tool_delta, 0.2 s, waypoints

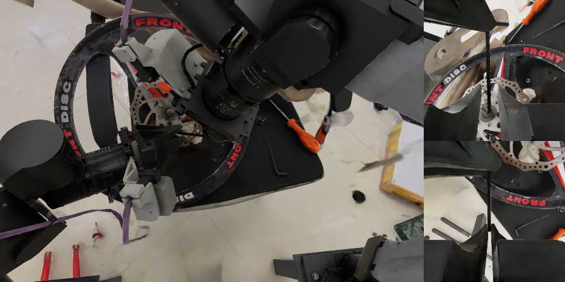R 21 336 170, -39 91 13, 34 1 94, 4. L -39 372 184, 89 15 42, 16 77 -61, 19. Camera 1044, 4 90 42, 100 -5 0

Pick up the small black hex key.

R500500500500500500496 L500500501501501499481
